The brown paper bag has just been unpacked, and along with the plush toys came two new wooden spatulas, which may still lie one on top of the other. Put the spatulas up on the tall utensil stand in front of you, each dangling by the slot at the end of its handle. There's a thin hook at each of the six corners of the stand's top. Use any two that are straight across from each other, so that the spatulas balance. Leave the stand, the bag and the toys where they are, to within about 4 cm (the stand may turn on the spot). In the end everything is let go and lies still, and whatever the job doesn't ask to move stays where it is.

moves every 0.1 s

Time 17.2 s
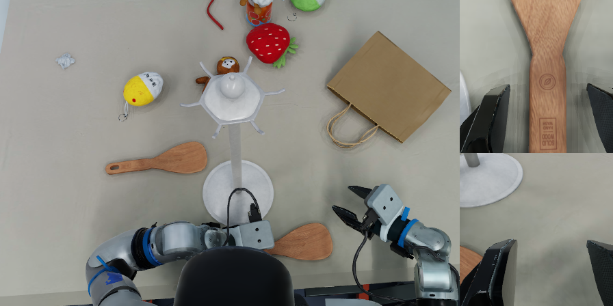C566 R547695318432543559564496577050e573675243 L509710295559580509517498402053e445680283

L486476500502494498500e493497499
L474474503503491496500e475489493
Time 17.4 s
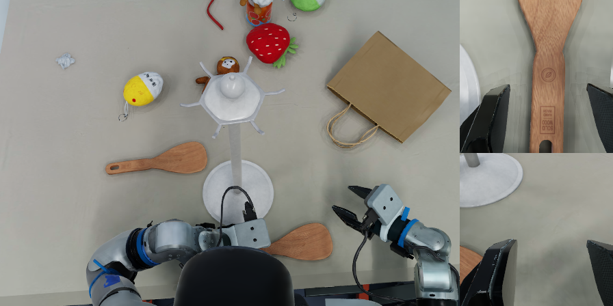C566 R547695318432543559564496577050e573675243 L506706295559580512522499402053e443679281

L465479504502490496500
L463481507503488494500
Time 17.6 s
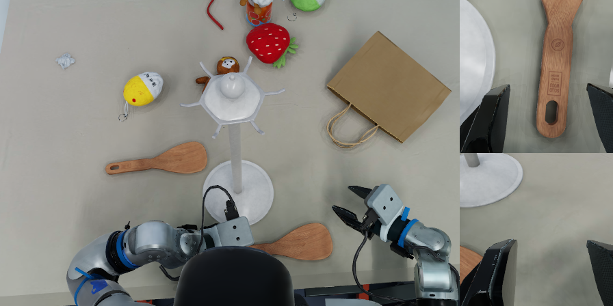C566 R547695318432543559564496577050e573675243 L498704295559579517528500404053e436676278

L479484506503492494500
L478486509504492495500e467474477
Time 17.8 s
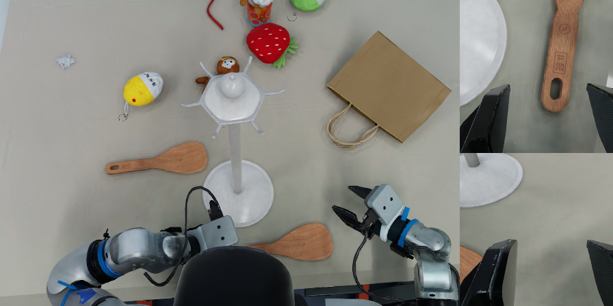C566 R547695318432543559564496577050e573675243 L494701295560577520533499406053e430673273

L473487511504491495500e464467468
L462488513505488495500
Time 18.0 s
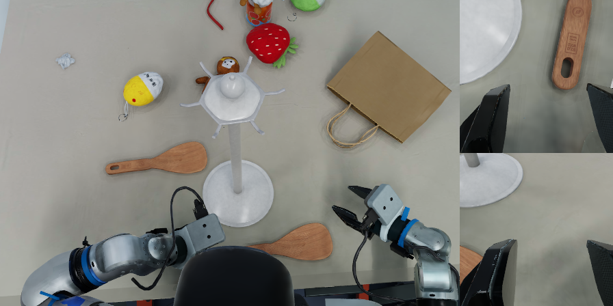C566 R547695318432543559564496577050e573675243 L487701296559577524539499408053e424667268

L478486511505493493500
R495500496499497498500 L477483519508492494500
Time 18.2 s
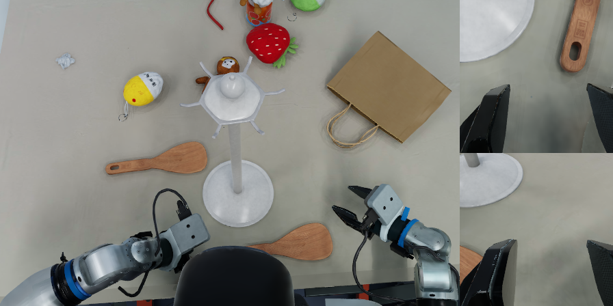C566 R547695318432543559564496577050e573675243 L482700296561575528544498410053e419662260

R490501492498495497500 L473483522508489494500
R487501489498493496500 L464485524507486496500
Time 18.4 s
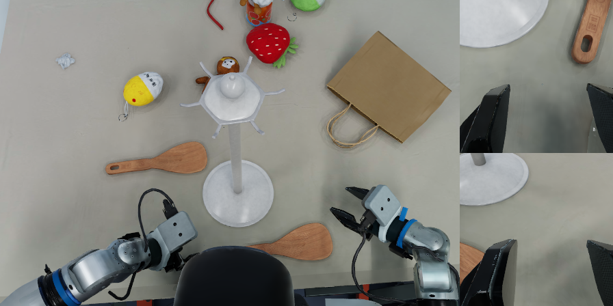C566 R545695317431544557561495579050e573675242 L477699297560573532551496414053e418658254

R481503484497489494500 L466482532509484495500e495486474
R476503480496486491500 L465482538509482496500e498494482
